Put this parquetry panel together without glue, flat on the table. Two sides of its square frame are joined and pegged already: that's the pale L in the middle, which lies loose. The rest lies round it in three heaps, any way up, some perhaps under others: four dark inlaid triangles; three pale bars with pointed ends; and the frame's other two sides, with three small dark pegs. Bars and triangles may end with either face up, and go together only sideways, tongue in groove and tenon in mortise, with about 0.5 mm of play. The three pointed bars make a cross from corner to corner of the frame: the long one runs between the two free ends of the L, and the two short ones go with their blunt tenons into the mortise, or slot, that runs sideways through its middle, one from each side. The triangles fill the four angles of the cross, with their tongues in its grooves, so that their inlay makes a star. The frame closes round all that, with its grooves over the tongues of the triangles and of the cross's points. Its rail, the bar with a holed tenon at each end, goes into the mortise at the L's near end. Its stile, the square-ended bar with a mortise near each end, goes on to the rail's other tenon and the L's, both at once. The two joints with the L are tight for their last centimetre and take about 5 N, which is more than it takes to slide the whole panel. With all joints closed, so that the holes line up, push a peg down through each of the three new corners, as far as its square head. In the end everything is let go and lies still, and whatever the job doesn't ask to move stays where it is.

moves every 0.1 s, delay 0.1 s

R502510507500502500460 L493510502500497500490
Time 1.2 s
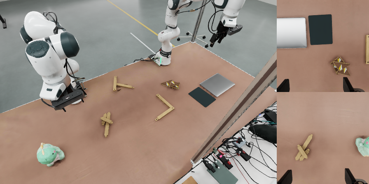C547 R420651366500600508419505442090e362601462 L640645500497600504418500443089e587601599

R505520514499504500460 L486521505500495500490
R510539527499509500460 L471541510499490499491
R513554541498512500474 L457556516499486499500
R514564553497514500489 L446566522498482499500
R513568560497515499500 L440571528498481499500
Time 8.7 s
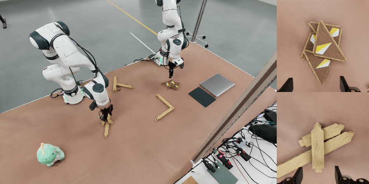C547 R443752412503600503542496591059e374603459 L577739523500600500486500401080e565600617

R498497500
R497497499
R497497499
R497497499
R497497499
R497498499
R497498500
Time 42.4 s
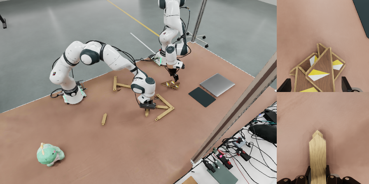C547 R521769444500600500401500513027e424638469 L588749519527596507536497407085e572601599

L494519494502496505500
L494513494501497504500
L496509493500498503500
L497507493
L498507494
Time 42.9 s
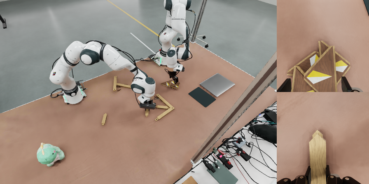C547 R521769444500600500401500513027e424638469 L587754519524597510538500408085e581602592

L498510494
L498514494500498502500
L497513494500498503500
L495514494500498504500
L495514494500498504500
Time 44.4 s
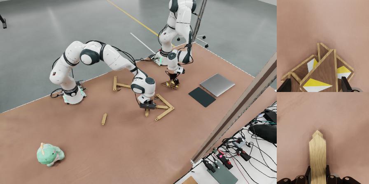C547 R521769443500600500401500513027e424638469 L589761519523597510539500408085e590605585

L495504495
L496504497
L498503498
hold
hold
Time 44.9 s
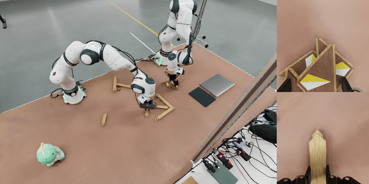C547 R521769443500600500401500513027e424638469 L588762518521597510540501408085e592606584

hold
L501498501
L501498501
L501498501
L501498501
L501498501
L502498501
L502498501
L502498501
L502498501
L502498501
L502498501
L501498501
L501499502
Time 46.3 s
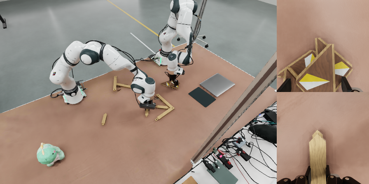C547 R521769443500600500401500513027e424638469 L588762517521597510540500408085e592606584

L500500502
L500500503
L500500503500500500460
L500500502500500500460
L500500501500500500460
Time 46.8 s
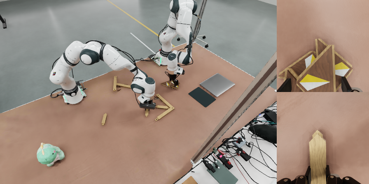C547 R521769444500600500401500513027e424638469 L588762518522597510540500408068e592606584

L500500500500500500460
L499500500500500500460
L499500499500500500460
L499500499500500500460
hold
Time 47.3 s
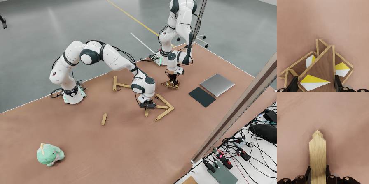C547 R521769444500600500401500513027e424638469 L588762518522597510540500408064e591606584

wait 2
R500499500500501500518
R500498500500501500518
R500497500500500500518 L500487499
R500496500500500500513 L499474498
R500487500 L493456488500499500490
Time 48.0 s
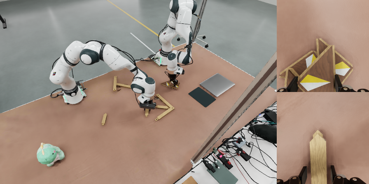C547 R521769443500600500401500513045e424637469 L587760518521597510541501409064e589605586

R499477500 L491442478499499499490
R496459500 L481450457499498498490
R493444500 L471463440499497498490
R475439496 L456482427500494502490
R457440492 L448499418501492506490
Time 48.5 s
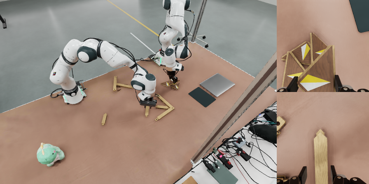C547 R521755443501600501401501514045e418630469 L579741504528596507543494410064e581604588

R432459487 L444512414503491509490
R413476483498497501500 L447522413505491510490
R402491481498497501500 L450526413506490509490e521564406
R400498481497496500500 L452525413505490507490e500568412
R401499482497496499500 L454522413504491504490
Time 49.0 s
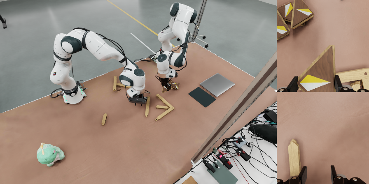C547 R494745437499600502401499513045e400614468 L558740474521597509551497414064e588617565

R403497483498496499500 L453518414504492502490
R405495483498496498500 L457527419503492502490
R407493482498496498500 L462540422503492502490e454591438
R409492481498496497500 L476562440504493502490e458587449
R410491481498496497500 L486578456504494501490
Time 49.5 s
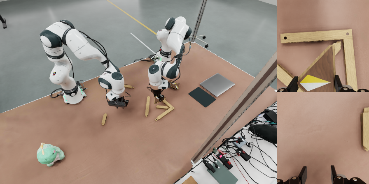C547 R457747431497600502401497511045e377604466 L540743446520598509558496419064e579638545

R418490482498496496500 L493575476505496502490
R427490484498497496500 L499564489505497503490
R453497488497497496500 L505543494504498503490
R476505491497498496500 L507527496503499503490
R494505492496498497500 L507517497502499502490e493512497
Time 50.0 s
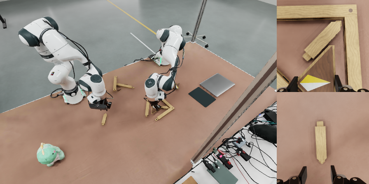C547 R430747428499600504400498509045e356600465 L537760441519598512561498420064e571654537

R502504490496498498500 L506515498503500502490e493509498
R506500488496498499500 L506516500503500502490
R507499487496498499500 L505516501503501502490
R507499487496498499500 L504515501502501502490
R506499487496498499500 L503513500
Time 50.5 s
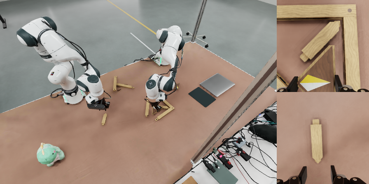C547 R430748429500600503400500509045e354600465 L538761441518597513561499421064e569655537

R505499488496499500500 L501509500
R503500490497500501500 L499505500
R502500492 L498501499
R502500495 L499498499
R502500498 L499498499
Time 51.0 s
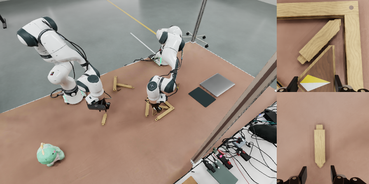C547 R430748425500600500400500507045e355600465 L539764440517598513561500421064e569656536

hold
R500500502
R499500502
R499499501
hold
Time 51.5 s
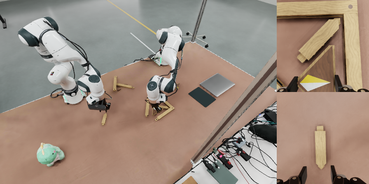C547 R431748425500600500400500508045e356600465 L538764440517598513561500420064e569656536

hold
hold
R499499502
R499499502
R499499502
R499499502
R499499502
R499499502
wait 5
Le493498502
Le491497502
L499504497
L496506494
L496510495
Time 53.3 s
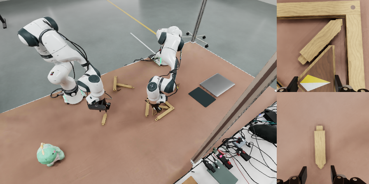C547 R431748426500600500400500508045e356600465 L538765441518597515561501421064e567657537

L497513496
L499514496e493503500
L500513496e493502501
L500510496
L500507497
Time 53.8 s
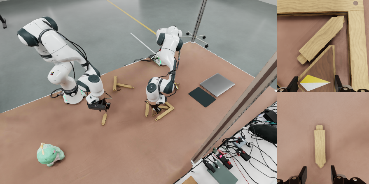C547 R431748426500600500400500508045e355600465 L538768441518597515561501421064e565658537

L500505498
L503504500
L505504501e497491503
L506504503e497488504
L508503505
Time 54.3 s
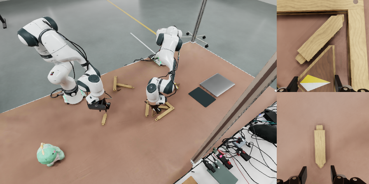C547 R431748426500600500400500508045e355600465 L538769441517598514561501421065e564658537

L506501506
L505501506
L505501506
L504501505
L503500505
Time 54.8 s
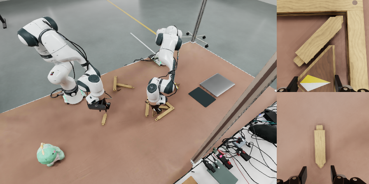C547 R431748426500600500400500508045e355600465 L539769441517598514561500421065e564657537

L503500505
L503501504
L502501504
L501501503
hold
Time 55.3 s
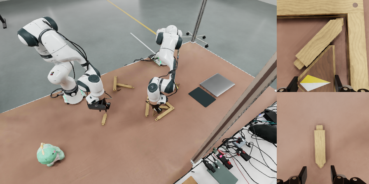C547 R431748426500600500400500508045e355600465 L540769442517598513561500421065e564655538

hold
hold
hold
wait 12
L500499498499500500514
L500499498499500500511
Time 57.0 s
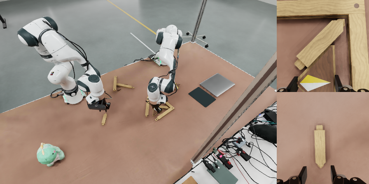C547 R431748426500600500400500508045e355600465 L540769442517598514561500420064e564655538

L500498498499500500511
L500497499499500500507
L500489499
L501482499
L501464500e494478510
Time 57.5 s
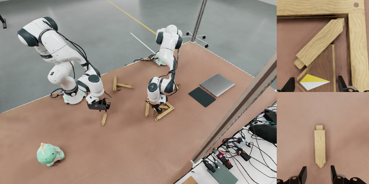C547 R431748426500600500400500508045e355600465 L540769442517598513561500420075e564653539

L502449502e494470513
L510437512
L517431523500502499500
L531444544500503501500
L544458562500504502500
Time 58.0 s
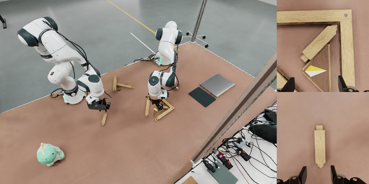C547 R431748426500600500400500508045e355600465 L540750442516598510560499420075e565642545

L554477577499505504500
L559489586498505505500
L559495592498506505500
L556496594497506505500
L552495592497506505500
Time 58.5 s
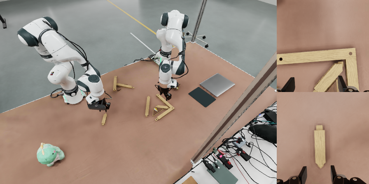C547 R431748426500600500400500508045e355600465 L561746465510599508555501416075e574619562

L550494590496506506500
L549493587496507506500
L550492585496507505500
L545492577496506504500
L540492569496506503500
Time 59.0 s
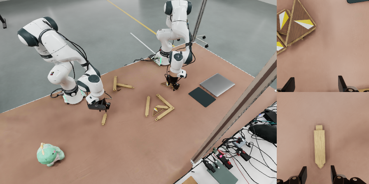C547 R431748426500600500400500508045e356600465 L580747494502600504549503413075e580606582

L528492553497505502500
L520493540497504502500
L510493524498503501500
L504494513
L501495507
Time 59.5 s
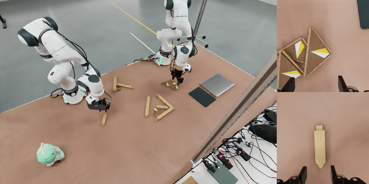C547 R431748426500600500400500508045e356600465 L589746507500600503546502411075e581602594

L500496504
L499496504
L499496504
L500496503
L500496502
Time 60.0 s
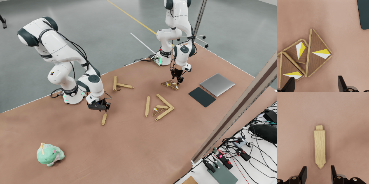C547 R431748426500600500400500508045e356600465 L589745508500600502545502411075e581601596

L500498501
hold
hold
hold
hold
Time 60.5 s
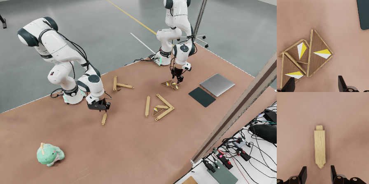C547 R431748426500600500400500508045e356600465 L589745509500600501545501410075e581601597

hold
hold
hold
hold
hold
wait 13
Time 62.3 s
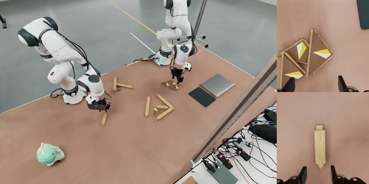C547 R431748426500600500400500508045e356600465 L589745508500600501545501410075e581601596

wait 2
L505506500503503502510
L510512500506506503510
L518520500511510505510
L525527500515513507500
L522534500514512506500
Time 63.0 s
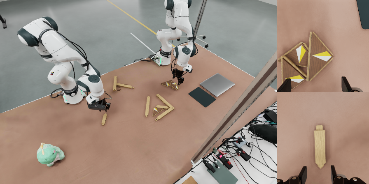C547 R431748426500600500400500508045e356600465 L592748509496600509537509407085e582603590

L516538500511509505500
L508531501507505503500
L502522503505503501500
L501513503
L501506502
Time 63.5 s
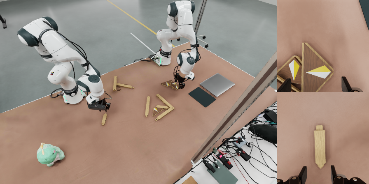C547 R431748426500600500400500508045e356600465 L596760509493598519529520407085e586608578

L501504502
L501504503
L501505503
L501508504
L500511505
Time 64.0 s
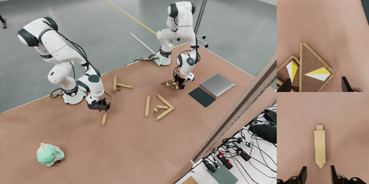C547 R431748426500600500400500508045e356600465 L596762509493598519529520407085e587609576

L500509505
L500509506
L500509506
L500508506
L500508506
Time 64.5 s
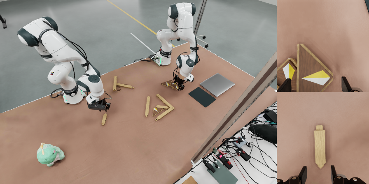C547 R431748426500600500400500508045e356600465 L595766509493598519529520407085e587611573

L500509506
L500508507
L500505506
L500503506
L500500505
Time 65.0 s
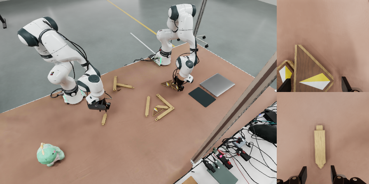C547 R431748426500600500400500508045e356600465 L595768510493598519529520407085e588612571

L500499505
L500499505
L500499505
L500499505
L500498505
L501498504
L502497502
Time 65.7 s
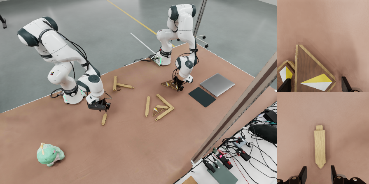C547 R431748426500600500400500508045e356600465 L595769511493598519529520406085e588612571

L502496501
L502496501
L502496501
L501497501
L501499501
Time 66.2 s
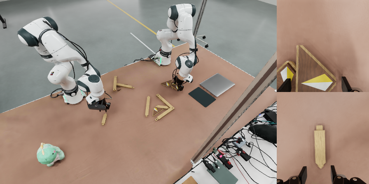C547 R431748426500600500400500508045e356600465 L595768511494598519529520406085e587611572

hold
hold
hold
hold
hold
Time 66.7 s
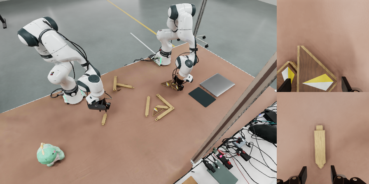C547 R431748426500600500400500508045e356600465 L595768511494598519528520406085e587611572

L500501500500499500460
L500500500500499500460
L500501500500499500460
L500501500500499500460
L500501500500499500460
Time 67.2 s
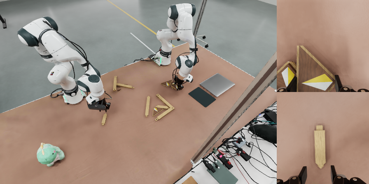C547 R431748426500600500400500508045e356600465 L595768511494598519528520406065e587611572

L500500500500499500460
L500487500500499500460
L500474500
L497453497500501500490
L494436494499504499490
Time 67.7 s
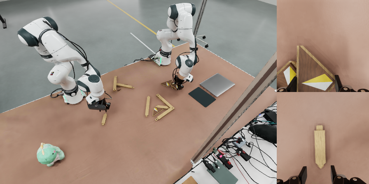C547 R431748426500600500400500508045e356600465 L595765511494598519528520406065e586609576

L478434480496514496490
L462439467494524494490
L442460453492534492490
L431479443491540491490
L426495437489544492490
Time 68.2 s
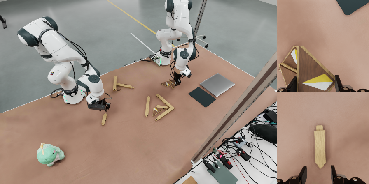C547 R431748426500600500400500508045e356600465 L583744501507599511500511401065e580604585

L426503432488546493490
L427508429487547496490
L428510428488547497490
L432519430488545499490
L435528433488543500490
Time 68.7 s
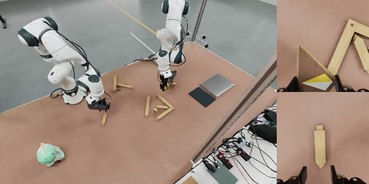C547 R431748426500600500400500508045e356600465 L555743478515598485444496417065e574608577

L450545447491533501490
L463558460495524501490
L478556473498514501490
L488548480499508501490
L493529484499504501490
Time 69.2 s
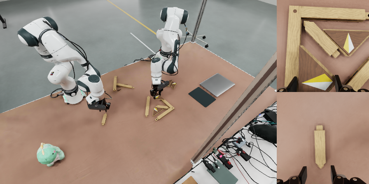C547 R431748426500600500400500508045e356600465 L543760468509596475422491439065e572617563

L494513486
L494503487
L494499489
L494499491
L495501492
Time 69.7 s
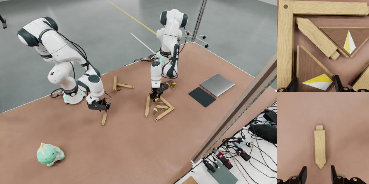C547 R431748426500600500400500508045e356600465 L542763466508596475421491440065e571621559

L496502493
L497503495
L498504497
L499503498
L500502499
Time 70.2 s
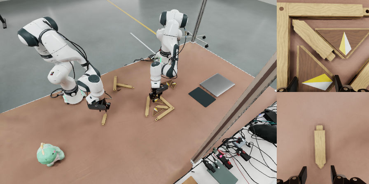C547 R431748426500600500400500508045e356600465 L541763464508596474420490440065e570621559

hold
hold
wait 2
L499502502501499498490
L498506502502499496490
L499511502502499496490
